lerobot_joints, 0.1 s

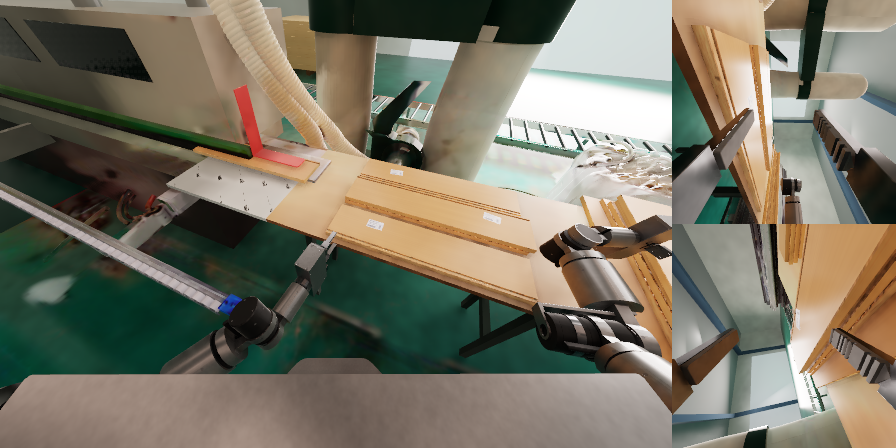R joints 139 -71 90 38 -69 -72 3, 443 -920 164, 6 -98 -16, 7 17 -98, 78. L joints -84 -104 151 -95 -100 -32 26, 474 7 117, 88 -48 1, -1 0 100, 50. Torso joints 43. Base. Camera 84 2 629, 67 -1 -74, 0 -100 1
{"right_j1.pos": 139.4, "right_j2.pos": -71.1, "right_j3.pos": 90.3, "right_j4.pos": 38.1, "right_j5.pos": -68.5, "right_j6.pos": -71.6, "right_j7.pos": 2.5, "right_grip.pos": 100, "left_j1.pos": -84.4, "left_j2.pos": -103.8, "left_j3.pos": 151.1, "left_j4.pos": -94.9, "left_j5.pos": -100.3, "left_j6.pos": -32.5, "left_j7.pos": 26.2, "left_grip.pos": 64, "t1.pos": 42.8, "forward.pos": 0.0, "left.pos": 0.0, "turn_left.pos": 0.0}

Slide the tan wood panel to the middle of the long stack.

{"right_j1.pos": 140.9, "right_j2.pos": -72.1, "right_j3.pos": 89.9, "right_j4.pos": 41.1, "right_j5.pos": -68.0, "right_j6.pos": -73.9, "right_j7.pos": -1.2, "right_grip.pos": 100, "left_j1.pos": -84.4, "left_j2.pos": -103.8, "left_j3.pos": 151.1, "left_j4.pos": -94.9, "left_j5.pos": -100.3, "left_j6.pos": -32.5, "left_j7.pos": 26.2, "left_grip.pos": 63, "t1.pos": 42.8, "forward.pos": 0.0, "left.pos": 0.0, "turn_left.pos": 0.0}
